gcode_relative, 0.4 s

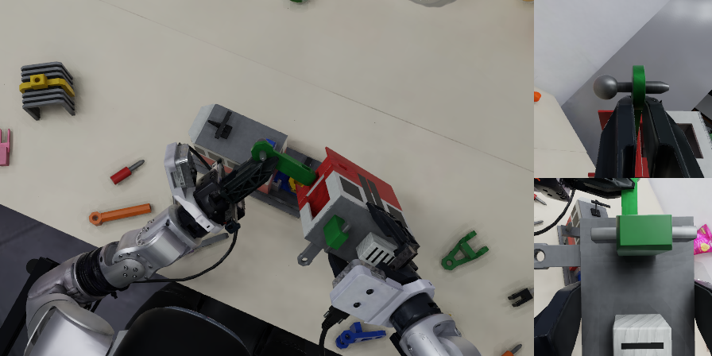R 243 -90 281, 55 73 -41, 78 -27 56, 68. L 284 33 272, 75 -51 43, -62 -32 71, 6. Camera 105 -42 946, 23 10 -97, 40 -92 0

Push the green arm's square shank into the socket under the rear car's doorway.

T1 G91 G1 X0.0 Y0.0 Z0.0 A0.0 B0.0 C0.0 S27.3
T2 G91 G1 X-0.1 Y-6.5 Z-2.7 A0.0 B0.0 C0.0 S0.0
